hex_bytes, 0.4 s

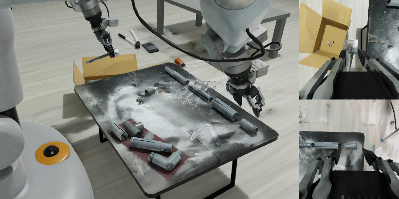R 287 480 690, 39 89 23, 50 1 -86, 63. L -161 502 1132, 30 95 10, 49 -6 -87, 32. Camera 823, 0 54 84, 100 0 0

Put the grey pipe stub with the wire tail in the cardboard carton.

8008008008008008004E57F65C488A82782F6C1D81
